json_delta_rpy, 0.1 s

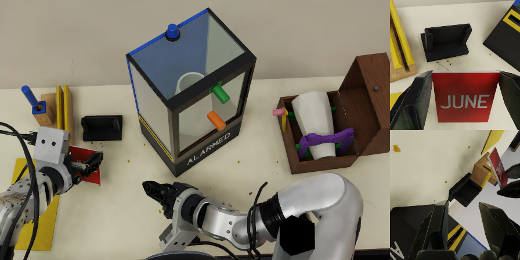R 270 54 72, 55 67 -50, -12 65 75, 29. L 338 179 90, 72 -37 -59, -32 -93 20, 59. Camera -9 2 875, 44 -4 -90, -5 -100 1

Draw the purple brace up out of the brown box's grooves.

{"right": {"position": {"x": 1.5, "y": -12.0, "z": 3.8}, "rotation": {"roll": -1.4, "pitch": 1.9, "yaw": -3.3}, "grip": 0.37}, "left": {"position": {"x": 4.3, "y": -2.1, "z": 3.4}, "rotation": {"roll": 0.1, "pitch": -3.2, "yaw": 1.7}, "grip": 0.22}}
